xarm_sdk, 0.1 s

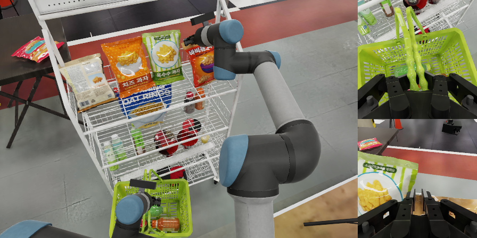R 997 -350 1086, 82 17 -54, 20 -98 0, 12. L 563 5 701, 41 -23 -88, -50 -86 0, 0. Camera 160 24 1656, 60 -23 -77, -37 -93 -1
right.set_servo_cartesian([997.3, -350.5, 1085.6, 179.9, -57.0, 11.5])
right.set_gripper_position(122)
left.set_servo_cartesian([562.6, 4.6, 700.9, -179.8, -28.0, -30.4])
left.set_gripper_position(3)

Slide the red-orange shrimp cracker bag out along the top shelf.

right.set_servo_cartesian([977.6, -347.8, 1083.2, 180.4, -54.8, 16.5])
left.set_servo_cartesian([562.7, 4.6, 701.1, -179.8, -28.0, -30.4])
left.set_gripper_position(4)
